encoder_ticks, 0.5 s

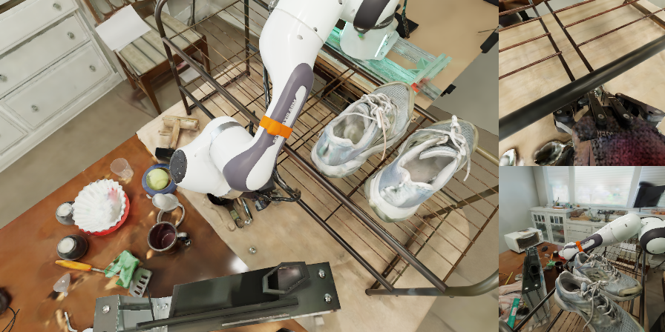R joints 12 72 -7 -57 27 95 25, 591 178 40, -56 29 -78, 47 88 -1, 17. Camera 833 361 790, -30 -35 -89, -75 66 -1
2181,2869,1969,1399,2357,3124,2333,17

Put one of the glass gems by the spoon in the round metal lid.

2183,2857,1973,1373,2364,3134,2326,0
